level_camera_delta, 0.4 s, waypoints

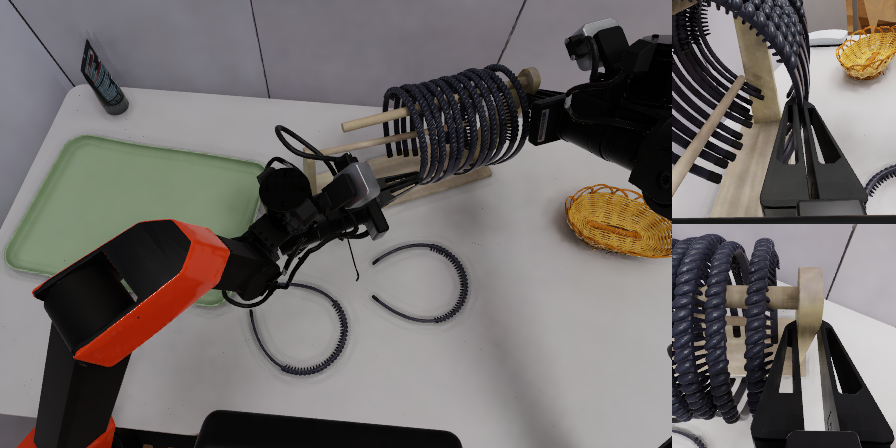R 261 442 408, -27 51 82, 95 0 32, 11. L 106 499 316, 92 -3 40, 39 23 -89, 2. Camera 657, 0 89 45, 100 0 0

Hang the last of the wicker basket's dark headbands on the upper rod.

R500500500500500501489 L498500500500500500514
